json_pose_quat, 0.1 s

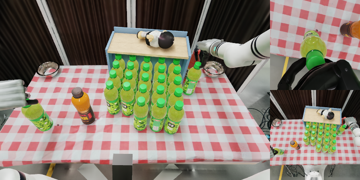R 573 -282 214, -5 39 -92, 99 13 0, 46, tips -36 93 116, -53 129 134, -44 85 76, -55 85 60, -71 83 44. L 278 370 259, 15 3 -99, 26 -97 1, 29, tips 27 97 111, 49 122 134, 51 84 90, 60 82 69, 72 87 49. Camera -20 -15 704, 64 3 -76, 5 -100 0
{"right": {"position": [0.573, -0.282, 0.214], "rotation": [0.150, -0.646, -0.737, -0.131], "gripper": 0.046, "thumb": [-0.036, 0.093, 0.116], "index": [-0.053, 0.129, 0.134], "middle": [-0.044, 0.085, 0.076], "ring": [-0.055, 0.085, 0.060], "little": [-0.071, 0.083, 0.044]}, "left": {"position": [0.278, 0.370, 0.259], "rotation": [0.004, -0.988, -0.132, -0.075], "gripper": 0.029, "thumb": [0.027, 0.097, 0.111], "index": [0.049, 0.122, 0.134], "middle": [0.051, 0.084, 0.090], "ring": [0.060, 0.082, 0.069], "little": [0.072, 0.087, 0.049]}}

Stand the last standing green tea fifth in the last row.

{"right": {"position": [0.575, -0.282, 0.201], "rotation": [0.149, -0.646, -0.737, -0.132], "gripper": 0.052}, "left": {"position": [0.267, 0.311, 0.257], "rotation": [-0.004, -0.996, -0.063, -0.062], "gripper": 0.000, "thumb": [0.028, 0.097, 0.111]}}
